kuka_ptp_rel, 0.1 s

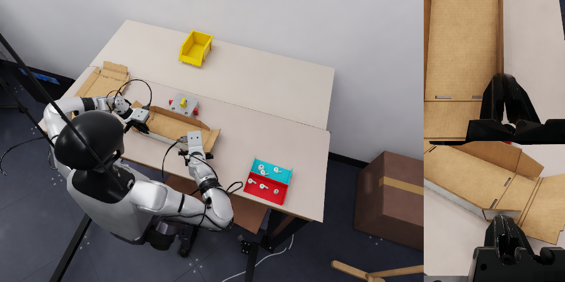R joints -20 -65 32 -30 72 31 -20, 281 -113 43, 64 37 -67, 49 -87 -1, 0. L joints -78 66 -88 4 -46 12 -48, 280 95 40, 0 -58 -81, -100 0 0, 3. Camera -145 -360 937, 46 19 -86, 38 -92 0

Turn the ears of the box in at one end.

R: PTP_REL {A1 -4.14, A2 2.76, A3 -0.45, A4 2.35, A5 4.06, A6 2.78, A7 -5.98}
L: GRIP(0.0)
